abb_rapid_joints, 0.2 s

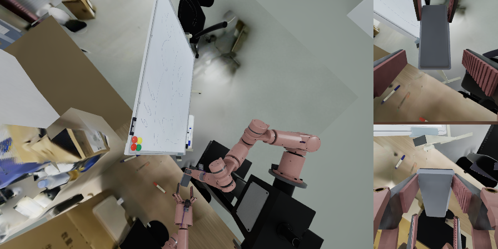R joints 10 97 54 -50 54 104 139, 417 32 436, 30 28 -91, -92 -17 -35, 46. L joints -146 -75 126 -134 -51 99 -10, 402 113 435, 34 -64 -69, -94 -19 -29, 75. Camera 531 -131 1224, 6 -9 -99, -86 -51 -1
T_ROB_R: MoveAbsJ [9.6,97.2,54.3,-50.5,53.8,104.5,138.8], vmax, fine, tool0;
T_ROB_R: g_MoveTo 45.6;
T_ROB_L: MoveAbsJ [-146.2,-74.6,125.9,-133.6,-51.4,98.9,-9.9], vmax, fine, tool0;
T_ROB_L: g_MoveTo 74.9;

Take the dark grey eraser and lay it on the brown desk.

T_ROB_R: g_MoveTo 33.0;
T_ROB_L: MoveAbsJ [-146.0,-75.0,126.3,-133.1,-50.8,98.6,-9.7], vmax, fine, tool0;
T_ROB_L: g_MoveTo 69.0;
